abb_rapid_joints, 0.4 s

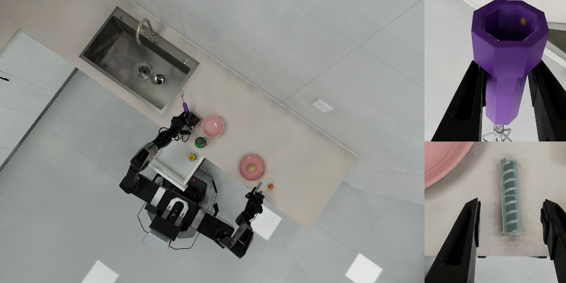R joints -8 108 -22 -47 3 -4, 368 -391 50, 78 -8 -62, -10 -100 1, 36. L joints -16 133 -90 -12 15 138, 578 242 105, 85 5 -53, -34 82 -46, 25. Camera 422 -28 1478, 5 3 -100, 49 -87 0
T_ROB_R: MoveAbsJ [-7.8,108.3,-22.1,-47.3,3.2,-4.2], vmax, fine, tool0;
T_ROB_R: g_MoveTo 36.3;
T_ROB_L: MoveAbsJ [-15.8,132.8,-89.6,-11.6,15.1,138.4], vmax, fine, tool0;
T_ROB_L: g_MoveTo 24.9;

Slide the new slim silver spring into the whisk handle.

T_ROB_R: MoveAbsJ [-8.9,117.6,-21.2,-56.2,5.3,-5.7], vmax, fine, tool0;
T_ROB_R: g_MoveTo 35.5;
T_ROB_L: g_MoveTo 0.0;
